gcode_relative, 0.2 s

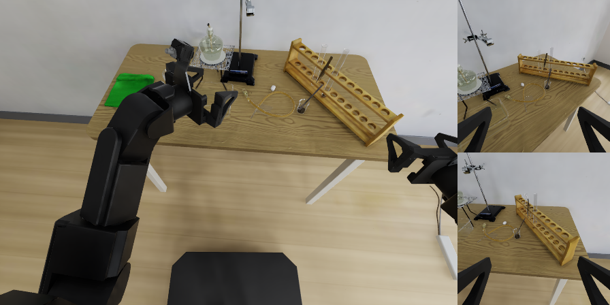R 455 -358 283, 97 1 -26, 1 -100 0, 99. L 563 56 330, 72 -66 -22, -68 -73 0, 99. Base. Camera 217 27 631, 51 0 -86, 1 -100 0

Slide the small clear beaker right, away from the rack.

M100 (base) 9.8 1.4 0.1
